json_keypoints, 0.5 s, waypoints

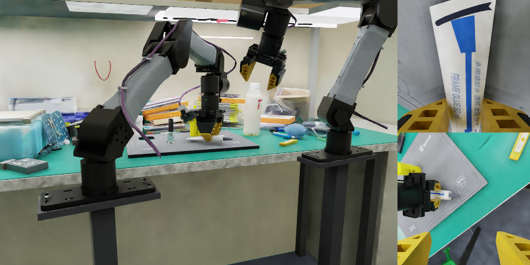R 150 -153 207, 45 -2 -89, -72 -60 -35, 58. L 283 -69 30, -7 3 -100, 61 -79 -6, 24. Camera -582 382 238, 89 -42 -19, -43 -90 -1
{"right": {"points": [96.5, -150.2, 314.4, 178.3, -129.5, 220.6, 121.9, -176.4, 193.6]}, "left": {"points": [291.5, -72.8, 149.9, 296.8, -86.8, 28.8, 269.8, -51.7, 31.7]}}

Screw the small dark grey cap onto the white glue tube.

{"right": {"points": [95.3, -150.3, 313.8, 178.7, -129.5, 221.2, 121.6, -176.5, 193.0]}, "left": {"points": [292.0, -70.6, 146.0, 294.4, -80.8, 25.3, 274.0, -54.2, 27.3]}}
